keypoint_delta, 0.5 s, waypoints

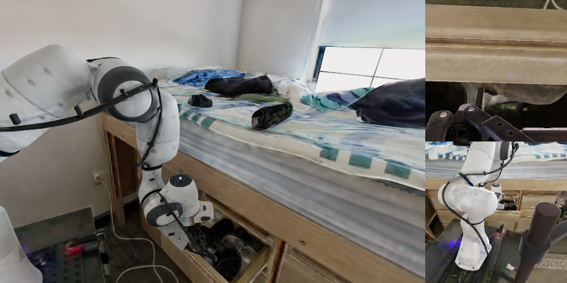R -23 707 617, 15 98 15, -74 1 67, 88. Camera 177, 2 39 92, 100 -6 0

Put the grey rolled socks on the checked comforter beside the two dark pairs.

R503517503495502497501499504
